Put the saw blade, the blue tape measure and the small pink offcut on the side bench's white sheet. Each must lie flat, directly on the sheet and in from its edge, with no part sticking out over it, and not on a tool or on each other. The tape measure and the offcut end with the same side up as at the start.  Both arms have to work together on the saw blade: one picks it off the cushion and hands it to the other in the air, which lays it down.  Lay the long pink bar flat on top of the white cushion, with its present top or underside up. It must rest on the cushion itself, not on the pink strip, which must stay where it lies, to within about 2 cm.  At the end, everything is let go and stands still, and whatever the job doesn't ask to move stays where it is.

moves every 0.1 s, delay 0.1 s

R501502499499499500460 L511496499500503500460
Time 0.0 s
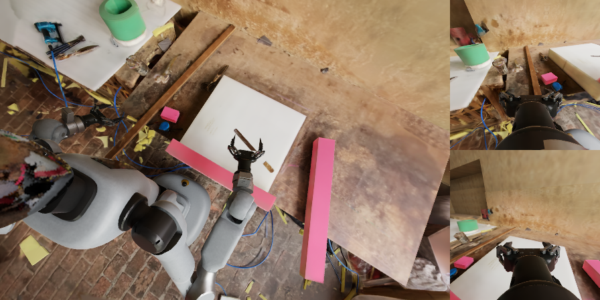C575 R527696318516527595599500484102e475703171 L365734363553559561574502433102e296684232

R502503499497498500460 L522493498499506500460
R504506498495497501460e527476488 L532489497499508500463e478495526
R505506498494496501471e533468485 L534488497500509501482e474492532
R507511496491495500483 L534489495500510501493
R507511496491494500492 L534489496499510501500
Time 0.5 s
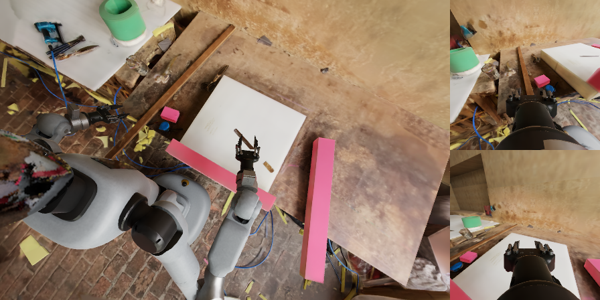C575 R528698318510534594599501489049e485695167 L378730362560560553566502425056e289682243

R508510496492494500500e533465493 L535489496499509501500e478495543
R508511496491494500500e535458492 L535488497500509500500e477489546
R509513495490494499500 L534491494500510501500
R508511495490494500500 L533491495500509501500
R508510496491494500500e529463502 L534490495500509501500e482478559
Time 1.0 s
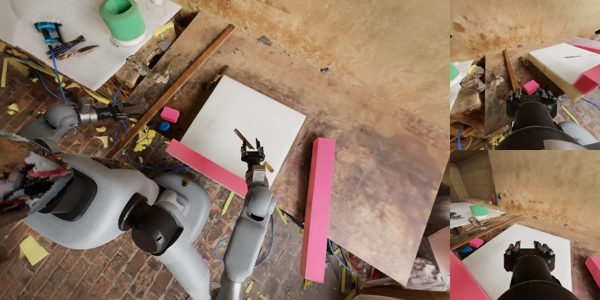C575 R531703315499548588600500501044e500680166 L395725359567561542552501415055e280681265

R508510497491494499500e529459503 L533492494500510502500e484474564
R508513495490494499500 L533493494500510501500
R508511495491494499500 L533493495499509501500
R509510496491494498500e522471510 L533494496499509501500e501468567
R508510496491494499500e522469511 L532494496500509502500e504452571
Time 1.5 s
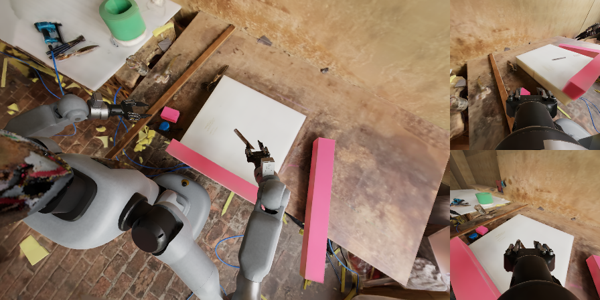C575 R534708313490562578599500512044e512666169 L413720356572563529537500407055e277668297

R507511496491493499500 L531496495500509502500
R509511496491494498500 L531495495501509502500
R509510496491494497500 L529497496501509502500
R508509497491494498500 L529499496501509503500e555420556
R508510497492494498500 L532499495500509503500
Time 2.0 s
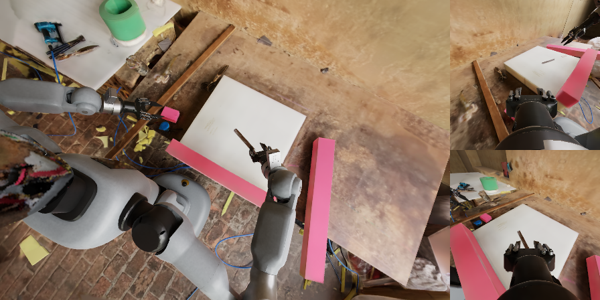C575 R537714311483574566597500524044e522655176 L430717352575564517521500402055e290628334

R508510497492494497500 L533497494500509502500
R507510496492494497500e514484517 L534496494501509501500
R507509497492494497500 L533497494500509501500
R507512496491494497500 L534497494500509501500
R507511497491494497500 L534497495500509501500
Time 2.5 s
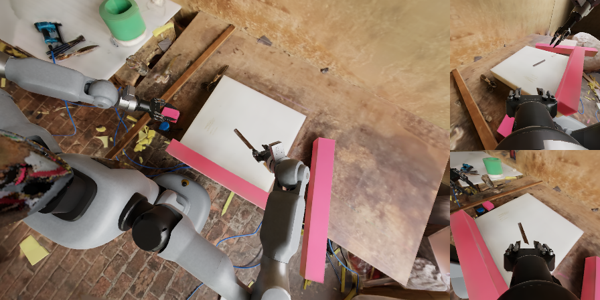C575 R540719309481584550593500536044e529648185 L448715347574567502503500400055e316612351

R507511497492494497500 L534497494500509501500e536496516
R507512497492494496500 L534497495501508500500e535498515
R507513497492494496500 L534498493500508500500
R505513497492493496500 L534498492500509501500
R506515497493493496500 L535498494501509501500
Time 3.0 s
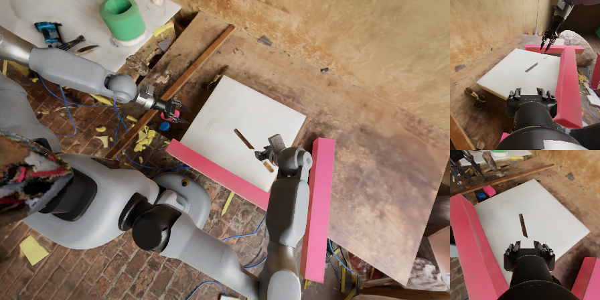C575 R543724307482591537589500546044e534644194 L463714342573568491488500401055e333609358

R505516498493494496500 L535499494501509501500
R505518497492494496500 L534500493500508501500
R504518497492493496500 L534500494500508501500e534506507
R504519497493493496500 L534500493500508501500e534508506
R503519497494494496500 L533500494500508500500
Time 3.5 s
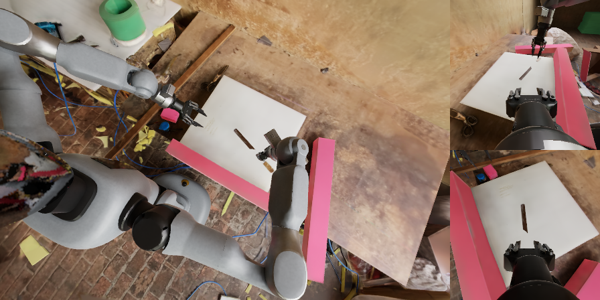C575 R546733306486596523583499556044e538641203 L480714337569569479471499404055e352609361

R501513498497497498500 L521500497501505500500
R500510499498498499500 L518500499501503500500
R501510499498498499500 L518500495500504501500
R501511499498497498500 L518500495500505501500
R501509499498498498500e502493509 L515500498500503500500
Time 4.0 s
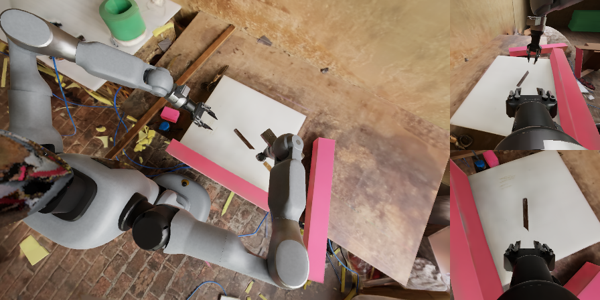C575 R547739305488598517579499561044e539640208 L491714333566570472462499408055e365610362

R500507500e502493508 L512501499501502500500
R501503501 L509501497500502500500
R501503500499499500500 L508500498500502500500e506507502
R500503500 L507500499500502500500
R500503500 L507500498
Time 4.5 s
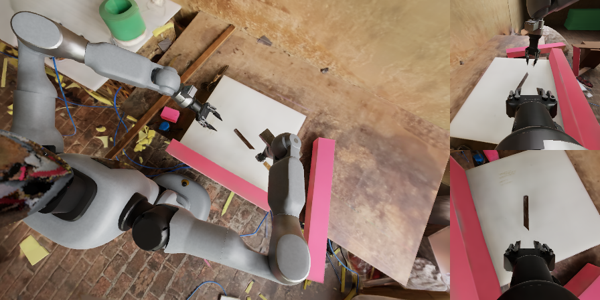C575 R547741305489598515578500562044e540639211 L496715332564571470458500409055e370612362

R500503499 L507500498500502500500
R500503500499499499500 L507501498
R500503500 L505500500
L502500499e499506503
Le498506503
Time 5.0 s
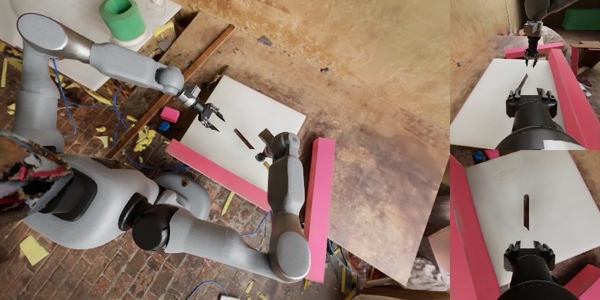C575 R547742305489599513577500563044e540638212 L498715332563571469456500410055e373613362

hold
hold
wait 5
R500503500
R500506500
R499505500
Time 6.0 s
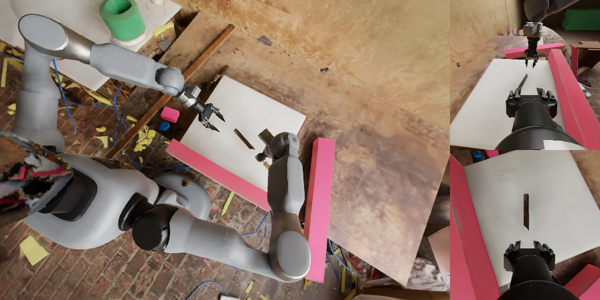C575 R547743305490599513577499563044e540638212 L498715331563571468456499410055e372615362

R498505500
R499506501
R499504500
R499504500
R499506501
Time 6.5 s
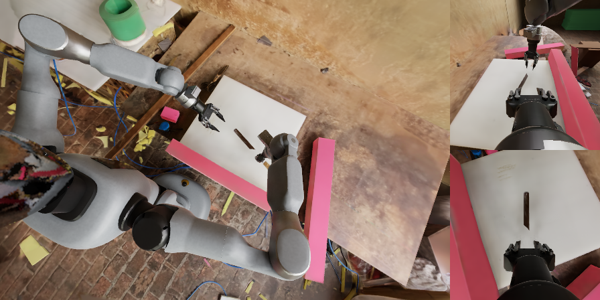C575 R547746305490599513578500563044e541639213 L498715331563571468456499410055e372615362

R499507500
R499507500
R500500500
R500500500
R500500500
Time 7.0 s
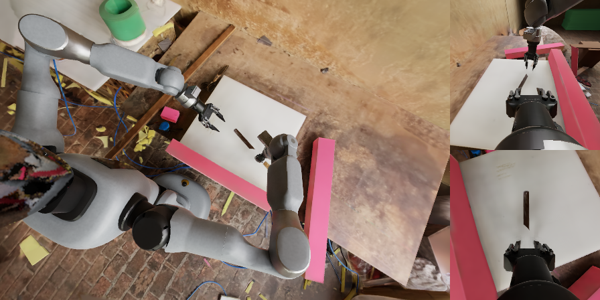C575 R547748305490599513578500563044e541639214 L498715331563571468456499410055e372615362

hold
hold
R500500500500500500460
R500500500500500500460
R499501499500500500466
R499501498500500500479
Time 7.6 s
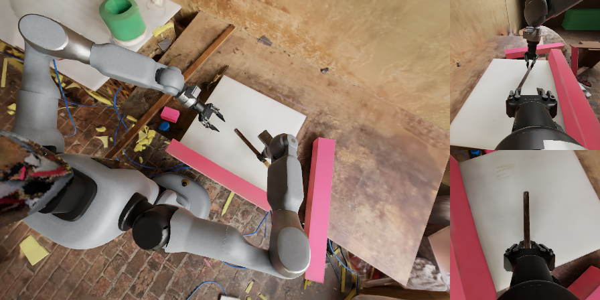C575 R548747306490599514578499563022e541639214 L498715331563571468456499410055e372615362

R499501498500500500479
R499501498500500500479
R496489500499499501490
R493476503499497501490
R482464516501490499490
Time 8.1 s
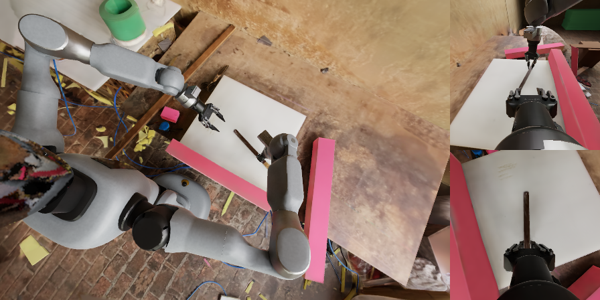C575 R546745304489599512577501564022e541638214 L498715331563571468456499410055e372615362

R471459526502484499490
R463458531502480500490
R464458531502480500490
R467457529502481499490e499472528
R470456527502483499490e497468527
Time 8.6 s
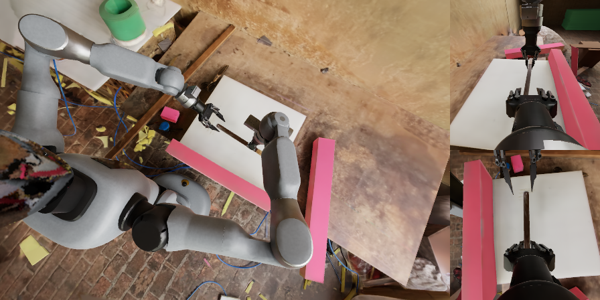C575 R531727316485599508556501583022e541632222 L498715331563571468456499410055e372615362

R482462517501489499490
R492469509501495499490
R498482505
R499491505e498492501
R500497502e499494501
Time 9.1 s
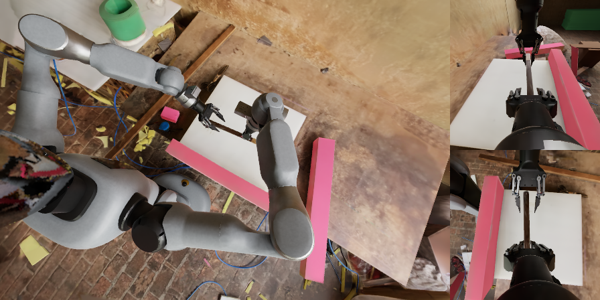C575 R524713321485599507544500590022e540623228 L498715331563571468456499410055e372615362

R501497503
R500497503
R500497503
R500498502
R500499502
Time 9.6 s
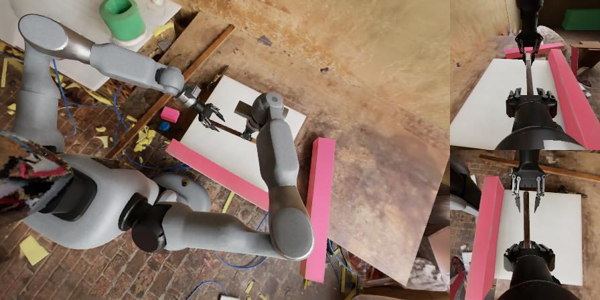C575 R524713322485599508544500590022e540622228 L498715331563571468456499410055e372615362

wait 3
L500500500500500500460
L500500500500500500460
L500500500500500500460
L500500500500500500475
L500500501500500500478
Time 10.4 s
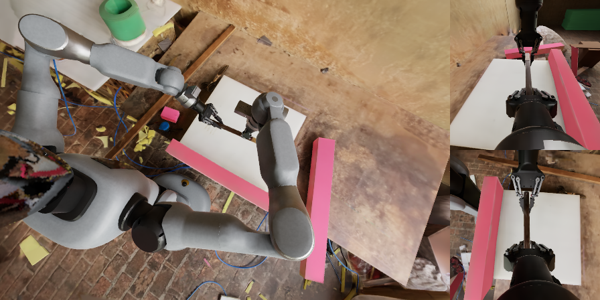C575 R524713322486599508544499590022e540621228 L498715331563571468456499410023e372615362

L500500501500500500478
L500500500500500500478
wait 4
R500498499500500500540
R500495500500500500540
R501484501501500500540
R501473501501501500540e494480498
R510467499502505501540e493479491 L495495503
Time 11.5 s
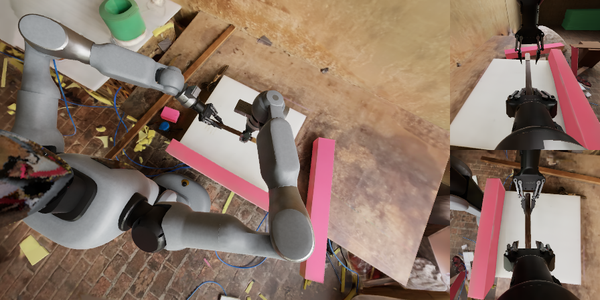C575 R523708321484599507544500590065e539620227 L498715331563571468456499410023e372614362

R520469495502508500530 L491490505
R523470493502510502515 L489486505e483497501
R515481496501507501500 L493491501e488500502
R523478493503511502500e493489483 L484481505
R533470485504516504500e492490473 L472469509
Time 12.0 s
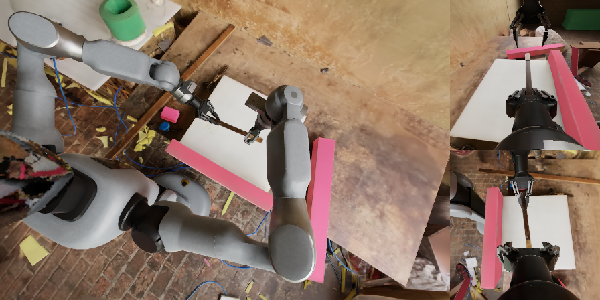C575 R530694318482598511554500584101e537615220 L494710334563571469456499410023e365613362

R544463485505520504500 L468460517
R540465485505520505500 L466462513
R529476490504513502500 L472470511
R517486495502507501500e493489491 L481478507
R509493497501505501500e492482496 L486485504
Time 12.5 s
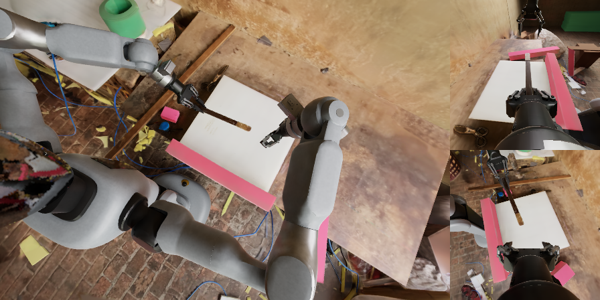C575 R545680311479595522575501566101e534614209 L478692342564570469456499410023e347605359

R512494497501504499500 L489487504
R509496497501503500500 L491490503
R505498499 L494494501
R503500500e492484501 L495495500
Re490479502 L495495500
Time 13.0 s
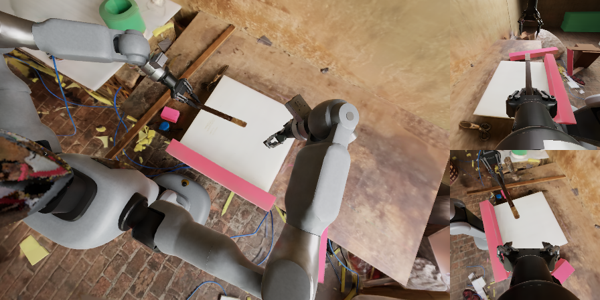C575 R548678310480595524577500564101e532610208 L474688344564570469456499410023e342603357

R505500498 L495494501
R503500499 L495495501
R502500500e493486502 L496495501
Re490479504 L496495501
R504500498 L496496501
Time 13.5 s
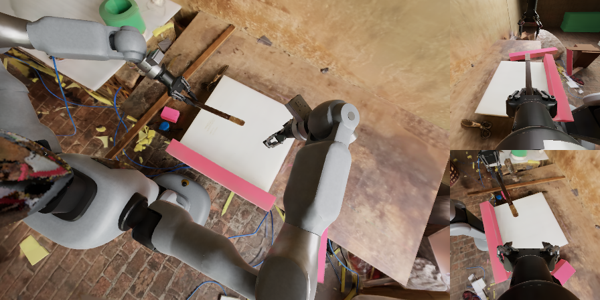C575 R548678310480595524577500563101e529604209 L472686345564570468456499410023e340603356

L497497500
Re495490502
Re495490502
hold
hold
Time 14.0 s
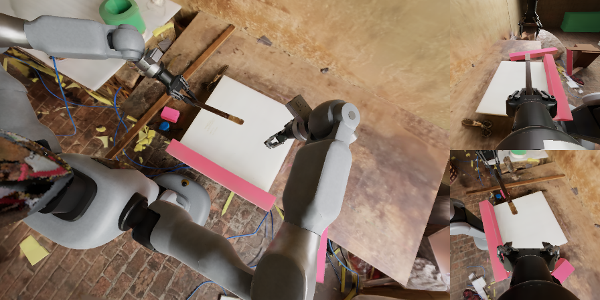C575 R549678309481595524578500563101e528600210 L471685345564570469456500410023e339602356

hold
hold
hold
hold
hold
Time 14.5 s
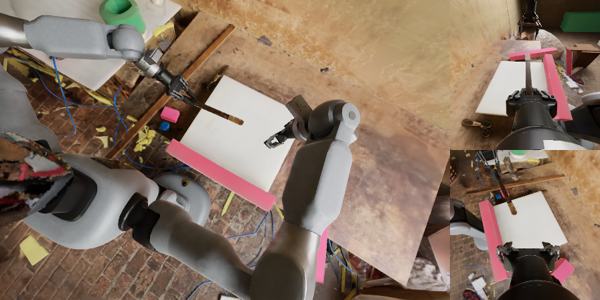C575 R549678309481595524578500563101e527599210 L471685345564571468456499410023e337603356

L499500507500498500490e498501500
L494498528501494499490e488505500
L486497557502488497490e476511499
L473497584502482495490e464517497
L456501602502477495490e455522493
L437507615503473496490e449527489
